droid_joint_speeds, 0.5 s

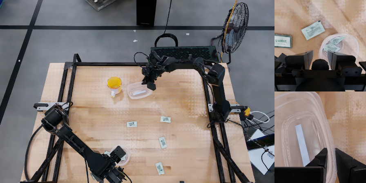R joints -36 122 77 -17 -29 -27, 216 -29 40, -14 61 -78, 99 2 -16, 8. L joints -40 124 95 -60 -9 5, -251 133 50, 12 -12 -99, 69 -70 17, 34. Camera -307 6 1039, 42 0 -91, 1 -100 0

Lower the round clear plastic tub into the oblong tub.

[0.00, 0.00, 0.00, 0.00, 0.00, 0.00, 1.00, 0.00, 0.01, 0.00, 0.00, -0.01, 0.00, 1.00]
